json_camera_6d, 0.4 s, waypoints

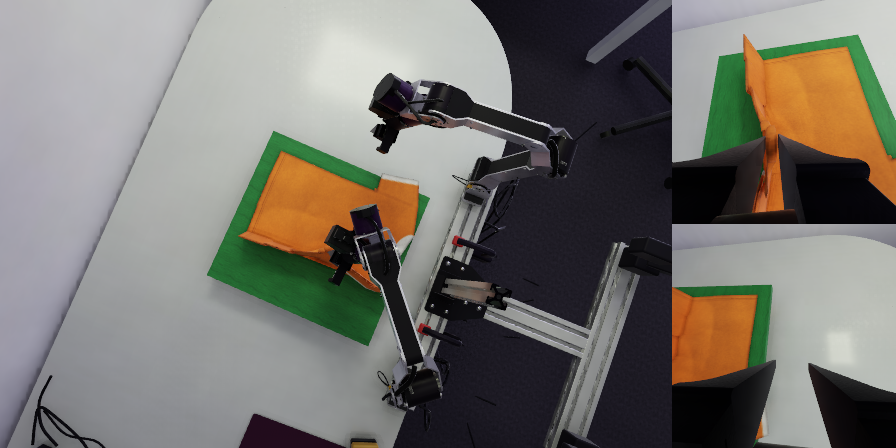R 100 -238 1017, -40 -7 92, 37 -92 9, 39. L -9 64 1034, -50 4 86, 44 -85 29, 13. Camera 1222, 1 -10 -100
{"right": {"position": [0.100, -0.238, 1.017], "rotation": [-0.840, -0.374, -0.393, 0.370, -0.925, 0.089], "gripper": 0.039}, "left": {"position": [-0.009, 0.064, 1.034], "rotation": [-0.744, -0.526, -0.411, 0.438, -0.850, 0.294], "gripper": 0.013}}

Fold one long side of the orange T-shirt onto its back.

{"right": {"position": [0.100, -0.239, 1.018], "rotation": [-0.840, -0.374, -0.392, 0.371, -0.925, 0.086], "gripper": 0.039}, "left": {"position": [0.004, 0.040, 1.062], "rotation": [-0.671, -0.652, -0.354, 0.429, -0.730, 0.531], "gripper": 0.010}}
